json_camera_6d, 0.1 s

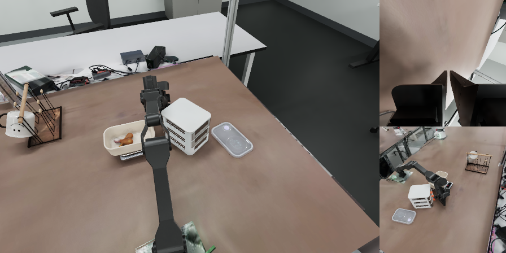R -103 -118 1026, 29 -7 96, -5 -100 -6, 5. Camera 736, 0 -67 -74
{"arm": {"position": [-0.103, -0.118, 1.026], "rotation": [-0.957, 0.034, 0.289, -0.054, -0.997, -0.061], "gripper": 0.005}}

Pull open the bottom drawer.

{"arm": {"position": [-0.103, -0.121, 1.026], "rotation": [-0.957, -0.009, 0.288, -0.017, -0.996, -0.085], "gripper": 0.005}}
